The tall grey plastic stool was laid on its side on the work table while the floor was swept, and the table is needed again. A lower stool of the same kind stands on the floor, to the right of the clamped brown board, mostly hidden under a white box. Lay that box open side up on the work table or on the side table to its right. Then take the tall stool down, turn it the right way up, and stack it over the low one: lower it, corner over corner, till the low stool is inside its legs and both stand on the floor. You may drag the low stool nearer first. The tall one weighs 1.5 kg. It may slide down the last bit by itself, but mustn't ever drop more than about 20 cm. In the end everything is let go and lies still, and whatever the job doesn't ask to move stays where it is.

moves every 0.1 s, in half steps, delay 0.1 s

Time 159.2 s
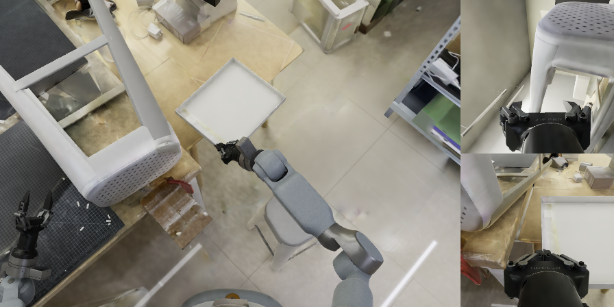C568 R484824395439564547564504577002e581764287 L363769337525466591524593528086e380747203

R457504556500496500498 L508490528518502513500
R477504531 L500496516511500506500
R490504527 L503496521506502501500e483492534
R486504528500498498498e483472532 L510494526504506499500e478488537
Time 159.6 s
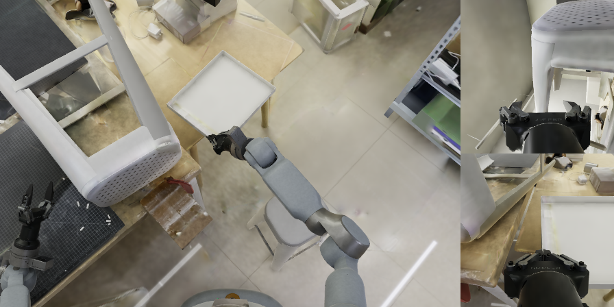C568 R480825401439564546563504578002e575760294 L364768340527460588521591535086e379749210

R476498527e480468535 L515488531504508499500
R486498526 L510492524504504499500
R491500521 L509496518502504498500
R489498517502498502498 L506496513e491494521
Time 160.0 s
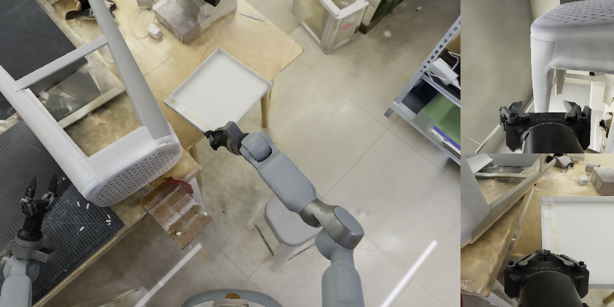C568 R476825405438565545562504579002e571756298 L367766346530458585523590537086e376748216

R490496515 L504498511502502500500e489490521
R496498514e495480517 L504496511
R494498511e495478519 L504496511502502500500
R496496514 L504498511
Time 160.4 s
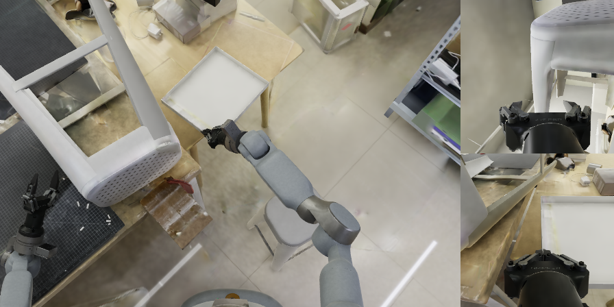C568 R474825406437563545561504579002e569754300 L368765348531456584524590537086e375748219

R496498514 L504496511502502498500
R495496509 L503498507
R497494506 Le492492511
R499494504 Le493490507
